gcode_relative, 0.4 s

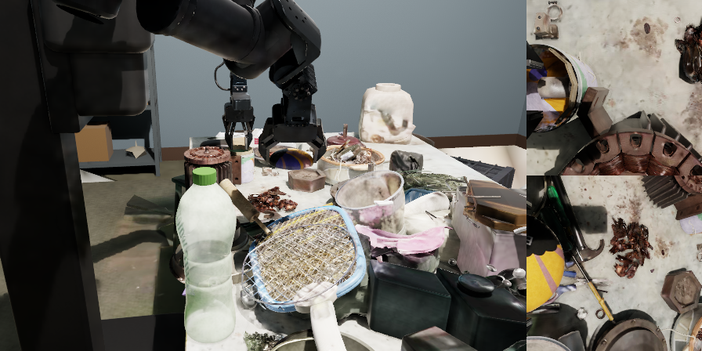R 334 -281 202, 9 50 -86, 98 -17 0, 87. L 282 157 108, 0 0 -100, -100 4 0, 37. Camera 133 -1102 476, 16 92 -34, 99 -17 1

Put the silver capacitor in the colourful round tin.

T1 G91 G1 X0.0 Y0.0 Z0.0 A0.0 B0.0 C0.0 S46.1
T2 G91 G1 X-0.5 Y0.4 Z14.1 A0.0 B0.0 C0.0 S39.1
